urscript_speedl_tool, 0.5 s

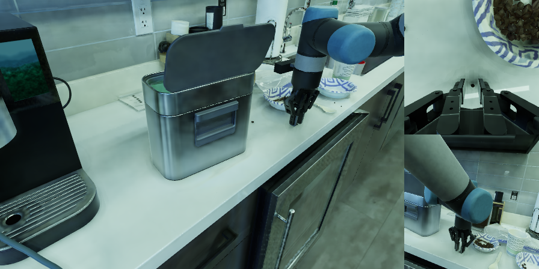R 283 382 688, -1 100 0, 83 0 56, 20. Camera 405, 0 54 84, 100 0 0

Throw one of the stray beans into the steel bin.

speedl(in_tool([0.000, 0.000, 0.000, 0.00, 0.00, 0.00]), a=5)
rq_move(254)
